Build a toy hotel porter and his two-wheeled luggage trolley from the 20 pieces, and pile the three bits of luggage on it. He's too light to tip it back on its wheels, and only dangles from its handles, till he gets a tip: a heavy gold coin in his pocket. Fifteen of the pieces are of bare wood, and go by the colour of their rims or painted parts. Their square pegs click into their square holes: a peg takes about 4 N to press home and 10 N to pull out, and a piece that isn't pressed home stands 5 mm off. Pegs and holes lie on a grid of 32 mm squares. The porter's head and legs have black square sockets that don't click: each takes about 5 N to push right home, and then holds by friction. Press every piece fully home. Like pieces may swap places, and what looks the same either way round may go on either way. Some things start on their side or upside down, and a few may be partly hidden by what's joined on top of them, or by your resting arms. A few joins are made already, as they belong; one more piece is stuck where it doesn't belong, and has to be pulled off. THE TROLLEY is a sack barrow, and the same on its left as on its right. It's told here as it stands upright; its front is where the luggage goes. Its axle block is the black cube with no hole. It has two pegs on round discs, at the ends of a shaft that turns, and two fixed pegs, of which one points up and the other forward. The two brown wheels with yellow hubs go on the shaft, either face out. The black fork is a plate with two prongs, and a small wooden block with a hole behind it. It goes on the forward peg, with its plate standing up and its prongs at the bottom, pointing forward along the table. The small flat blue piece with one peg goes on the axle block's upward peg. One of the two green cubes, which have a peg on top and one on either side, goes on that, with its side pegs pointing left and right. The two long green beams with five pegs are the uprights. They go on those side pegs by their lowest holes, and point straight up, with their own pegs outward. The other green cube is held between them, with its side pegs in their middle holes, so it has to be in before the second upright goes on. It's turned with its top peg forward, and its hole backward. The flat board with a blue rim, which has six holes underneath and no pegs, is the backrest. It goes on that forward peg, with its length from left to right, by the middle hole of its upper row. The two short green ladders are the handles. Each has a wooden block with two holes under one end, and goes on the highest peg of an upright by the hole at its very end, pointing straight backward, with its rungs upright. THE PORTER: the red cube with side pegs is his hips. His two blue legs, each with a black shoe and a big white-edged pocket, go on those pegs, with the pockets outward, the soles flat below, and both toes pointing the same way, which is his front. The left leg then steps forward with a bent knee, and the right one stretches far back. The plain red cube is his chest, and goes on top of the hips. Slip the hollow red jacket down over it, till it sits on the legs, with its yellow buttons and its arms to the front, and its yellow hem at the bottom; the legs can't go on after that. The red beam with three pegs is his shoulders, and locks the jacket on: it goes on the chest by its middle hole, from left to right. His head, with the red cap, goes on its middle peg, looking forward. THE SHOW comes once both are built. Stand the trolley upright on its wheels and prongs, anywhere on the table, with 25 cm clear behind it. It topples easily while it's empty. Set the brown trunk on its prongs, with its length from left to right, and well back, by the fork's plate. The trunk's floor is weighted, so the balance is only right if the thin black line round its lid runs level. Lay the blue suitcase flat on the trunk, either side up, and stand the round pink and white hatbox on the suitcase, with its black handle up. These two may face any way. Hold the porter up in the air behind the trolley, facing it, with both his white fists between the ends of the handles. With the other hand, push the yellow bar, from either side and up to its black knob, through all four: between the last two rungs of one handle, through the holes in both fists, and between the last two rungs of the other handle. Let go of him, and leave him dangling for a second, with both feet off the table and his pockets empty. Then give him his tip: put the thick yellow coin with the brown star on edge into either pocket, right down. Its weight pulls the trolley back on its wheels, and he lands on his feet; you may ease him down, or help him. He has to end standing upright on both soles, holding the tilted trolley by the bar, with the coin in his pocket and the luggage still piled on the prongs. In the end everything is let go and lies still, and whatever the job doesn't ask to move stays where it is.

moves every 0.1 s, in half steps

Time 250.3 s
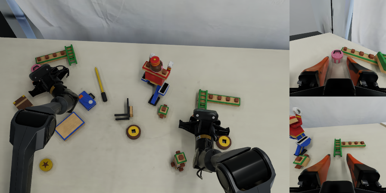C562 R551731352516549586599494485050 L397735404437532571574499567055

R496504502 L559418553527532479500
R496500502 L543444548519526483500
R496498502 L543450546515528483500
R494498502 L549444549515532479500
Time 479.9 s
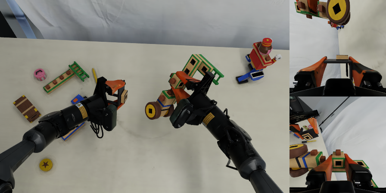C562 R521668352444513582536415538031 L483694353573533560490592461065

R455498446508466496490 L526502419492532492490
R455504442506466496490 L521506415490532495490
R455506440506464496490 L519508413490532495490
R470506458502476498490 L511502441494522496490
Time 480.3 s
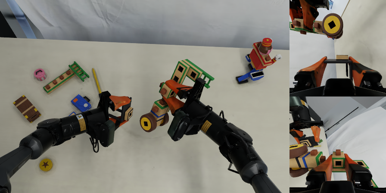C562 R514667344431511571526412540031 L487696340583534545485590459065

R474510459500478498490 L511498449494516496490
R478512459500478498490 L512494453494514498490
R476514457498476498490 L513496451492514498490
R478512459498478498490 L514496453492514498490
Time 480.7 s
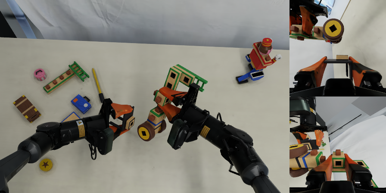C562 R510668339424512564520411541031 L488696333586535537483588457065

R484512467498484500490 L512496461494512498490
R487512477498488500490 L512490471496508498490
R487512485498490500490 L513488477
R485510489498492500490 L515484481
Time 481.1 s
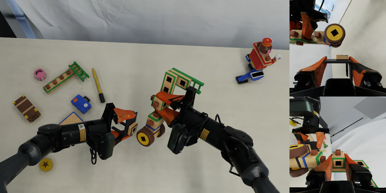C562 R509668336421513560517411542031 L491696329588535533481588456065

R483510489496492500490 L513486485
R483510491496492500490 L511486489
R481512491496492500490 L510488493
R486510495498494502490 L506490498
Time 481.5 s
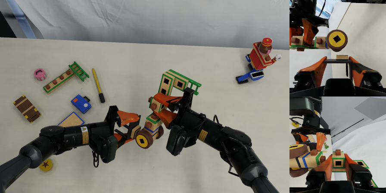C562 R507669335420514558515411543031 L493695326588535531481588456065

R490508499 L502492502
R494506498 L498492504
R494504498 L498492506
R494504498 L498492506
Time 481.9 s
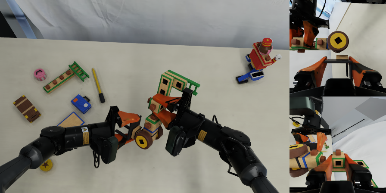C562 R506670335419514557515411543031 L493695326588535531481588456065

R494504498 L498492506
R496504498 L498492504
R496504498 L500494502
R498502500 L500496502
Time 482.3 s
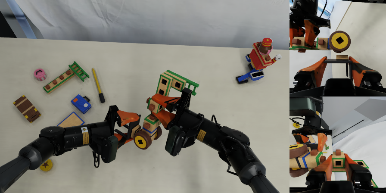C562 R506670335419513557515411543031 L493694326588535532481587455065

hold
hold
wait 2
L504494504
L508492506498502500490
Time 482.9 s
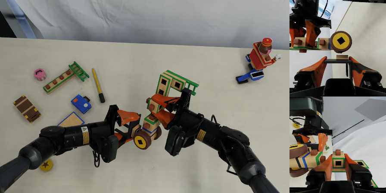C562 R506670335419513556515411543031 L493693327588535533482588455065

L508494506
L506500502
L504508498
L502510496
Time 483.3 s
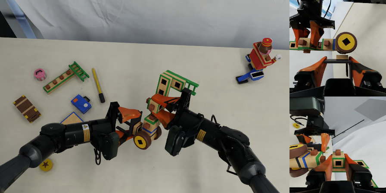C562 R506670335419513556515411543031 L494691328588534532483588455065

L502512498
L502512498
L500510498
L500508500
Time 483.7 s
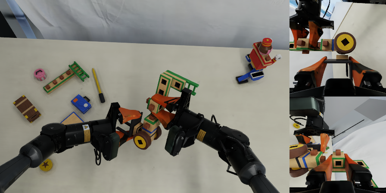C562 R506670335419513556516411543031 L494692327588535532482587455065

L500506500
L500504500
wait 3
L500502500
L500504500
L500504500
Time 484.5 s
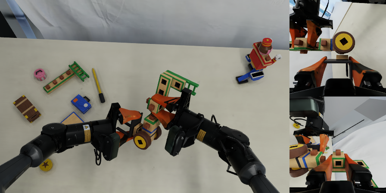C562 R506670335419513556516411543031 L494693327588536531481587455065

hold
hold
hold
hold
hold
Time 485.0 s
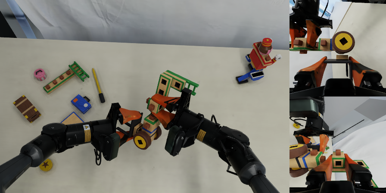C562 R506670335419513556516411543031 L494693327588535531481587455065

hold
L500502496
L500502496
L502502496
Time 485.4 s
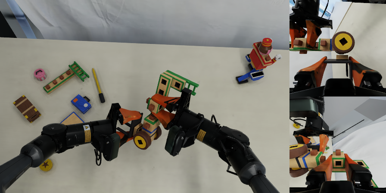C562 R506670335419513556516411543031 L494693327588535531481587455065

L502500496
L504500496
L504498496
L506498494
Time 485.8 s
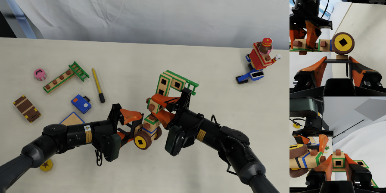C562 R506670335419513556516411544031 L495693327588535531481587455065

L504498496
L502498496
L502498496
L502498496
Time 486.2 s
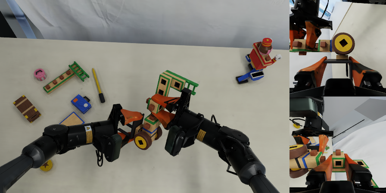C562 R506670335419514556515411544031 L495693327588535531481587454065

L502498496
hold
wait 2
L502498496500500498490
L506496494
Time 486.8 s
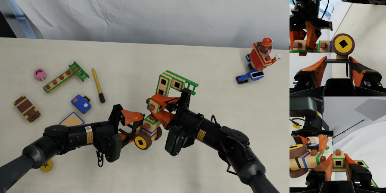C562 R506670335418514556515411544031 L496693326588535531482587454065

L519484473500508492490
R500496502 L530472456499518486490
R500492502500500502490 L541460436499528480490
R500488504500502504490 L551448413499536474490
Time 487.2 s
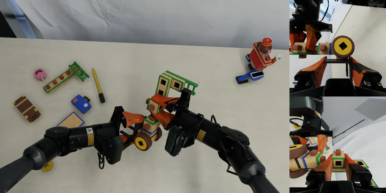C562 R505670335418514556516412545031 L497693325589534530482587454065

R500486506 L550446415499536474490
R500488506 L548446419499536476490
R502488508 L548448421501536478490
R502490508 L546450421501534478490
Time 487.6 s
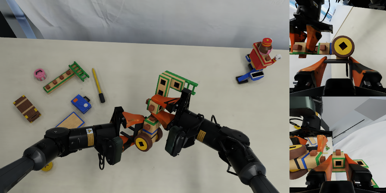C562 R505670334418514556516412545031 L497692324590533530484587453065

R502490508 L546450423501534478490
R500494508 L535460442503526484490
R500496506 L526468459503520488490
R500496506 L526470459503520488490
R502498506502502500490 L520476469504514492490
R502500506 L517480479504510494490
R502500506 L513484485504508496490
R502500504502500498490 L510486491504506498490
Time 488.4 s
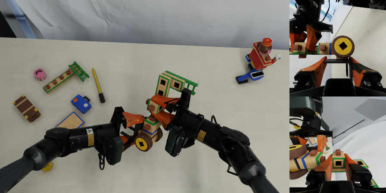C562 R506670334418514556516412544031 L497692324589533530484587453065

R500500504 L509486489504506498490
R500500504 L508488494502504498490
R500500504 L506490498502502500490
R502500504 L504492500502502500490
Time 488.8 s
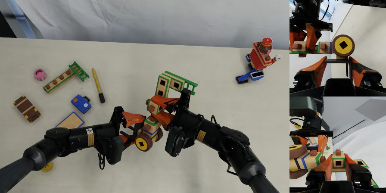C562 R505670334418514556515412544031 L497693325589534531483587453065

R502498504 L502494502502500502490
R500496502 L502494504
R502496502 L502494504
R502496502 L502492504
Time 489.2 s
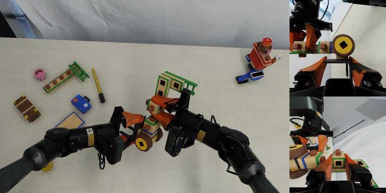C562 R505671335418514555515412545031 L497693325588535532482586453065

R500496502 L502492504
R502496502 L502492504
R502496502 L502492504
R500496502 L502492504
L502494502
L502496502
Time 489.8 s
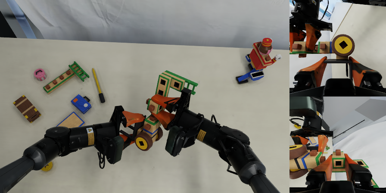C562 R506670335418514556515411544031 L497693325588535531482587454065

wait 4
R500500500 L517484475499508490490
R500498502500502502490 L531470452497516482490
L533468448497518480490
R498492502500502504490 L542458428497528476490
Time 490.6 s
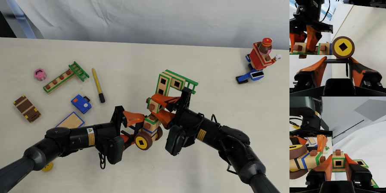C562 R506669335418513556516411544031 L497692325589533531484587453065

R498490504 L553446405499538472490
R498492504 L551448407501538474490
R500492504 L547450409499534472490
R498494504 L547450411499534472490
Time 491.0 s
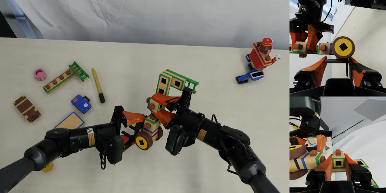C562 R506669335418512556517412544031 L498692324590531531487586451065

R498494504 L549450411503532478490
R498494506 L549450413505532484490
R498494506 L547452413507536484490
R498494504 L545452413507542484490
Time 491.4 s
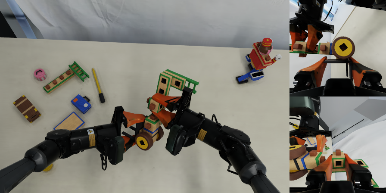C562 R506669335418513556517412544031 L498692324589531532487586451065

R498492504 L543452414505544480490
R498492504 L541450414503544474490
R498494504 L543450414503538474490
R498494504 L545450413505532478490
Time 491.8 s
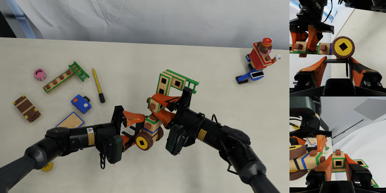C562 R506669335418513556517412544031 L498692324591530529487586451065

R498492504 L545450413505532480490
R498492504 L545452413505534482490
R496492504 L545450411505534482490
R496492504 L543450414505534482490
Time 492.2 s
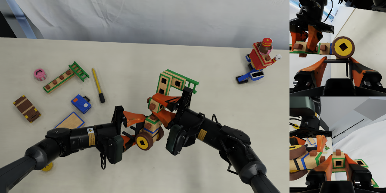C562 R506669335418513556517412544031 L498692324590530530487586451065

R498496502 L534460430505526486490
R498500500 L525470449506520492490
L527470446506520492490
R498502500502500498490 L520476459506516494490
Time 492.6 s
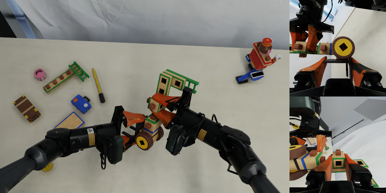C562 R506669335418513556517412544031 L498692324590531530487586451065

R498504500 L514484469506512496490
R498506498 L513488477506508498490
R498506498 L511488477506508500490
R498506500 L509492481506506502490
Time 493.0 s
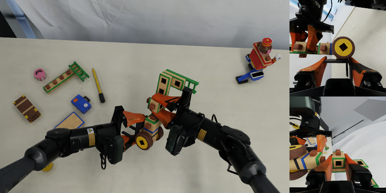C562 R506669335418513556516411544031 L498692325590531531487587452065

R500506500 L505496486504504502490
R500506500 L503498490504502502490
R500506498498500498490 L502500494504502504490
R502506498 L500504496502500504490
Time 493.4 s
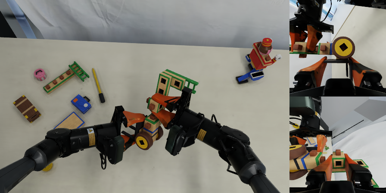C562 R506669335418513556516411543031 L498692325589532532486587452065

R502506500 L496506500502498506490
R502506498 L496506500502496506490
R502504498 L496506500
L496504500
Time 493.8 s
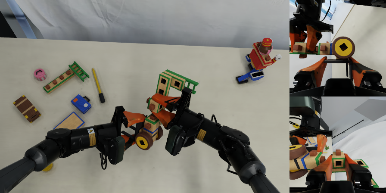C562 R506670335418513556516411544031 L498692325589533532485587453065

L496504500
L496504500
L496502500
L496502500
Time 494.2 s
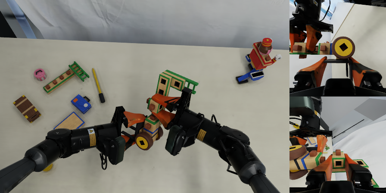C562 R506670335418513556516412544031 L498692325588534533484587453065

hold
hold
hold
hold
hold
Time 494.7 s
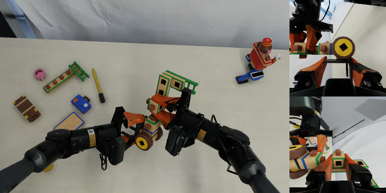C562 R506670335418514556516412544031 L498693325588534533484587453065

L498502500500500500516
L498502500500500500516
L500502500500500500513
hold
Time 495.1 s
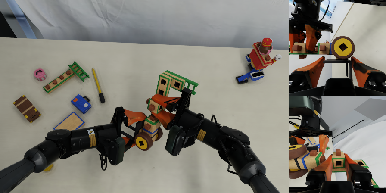C562 R506670335418514556516412544031 L498693325588534533484587454079

hold
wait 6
L482494493
L463488488
L442476493500496500500
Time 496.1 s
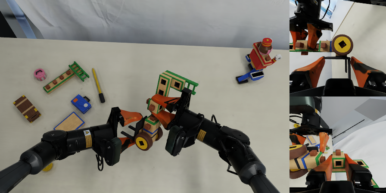C562 R506670335418514556516412544031 L494692324587534535485587453079

L432468500502494500500
L432468504504494500500
L445474527506488498500
L457478550506480498500
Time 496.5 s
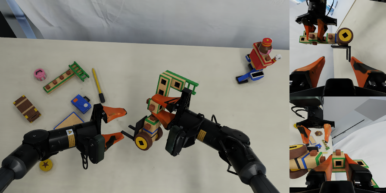C562 R506670335418513556516412544031 L483688327585533541488588454079

L462476570508474498500
L473480558508480500500
L471482566508478502500
L468488576506474502500
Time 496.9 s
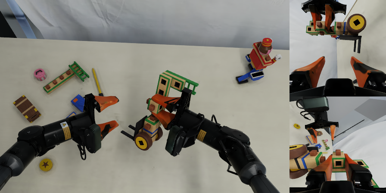C562 R506670335418513556516412544031 L479685336580531551494590456079

L461490588506468502500
L468494570504476502500
L464496568504476504500
L460496572504474504500
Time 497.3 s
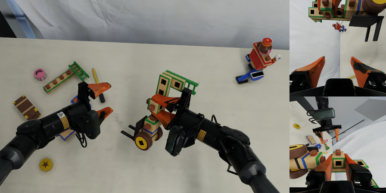C562 R506670335418513556516412544031 L473684347572530563499591458079

L452496583504468504500
L461498564502474502500
L457500562502474504500
L451502567500474504500
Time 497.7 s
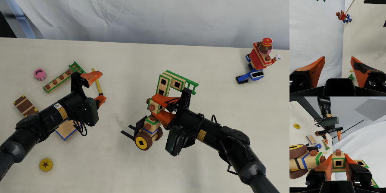C562 R506670335418513556516412544031 L467684357561530573504591459079

L442502575500470504500
L455502556500476504500
L451504555498476504500
L445506559498474504500
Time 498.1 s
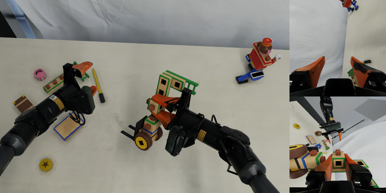C562 R506670335418513556516412544031 L459684366550531581508591460079

L434508568496468504500
L451508549498476504500
L446510545496476504500
L441512549494474504500
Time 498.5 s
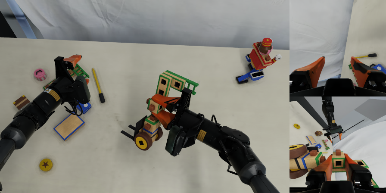C562 R506670335418513556516412544031 L451686373537534586512591459079

L429516556492470504500
L423522554490468505500
L419526550488468505500
L422526546488468505500
